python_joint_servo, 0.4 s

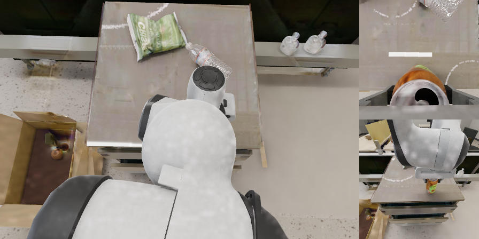R joints -7 5 -6 -153 1 158 31, 406 -94 118, 0 0 -100, 0 -100 0, 66. Camera 146 -36 901, 31 0 -95, 1 -100 0
arm.servo_j([-0.121, 0.087, -0.104, -2.673, 0.022, 2.756, 0.545])
arm.gripper.move(0.066)

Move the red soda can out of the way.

arm.servo_j([-0.261, 0.202, -0.169, -2.512, 0.084, 2.707, 0.283])
arm.gripper.move(0.063)
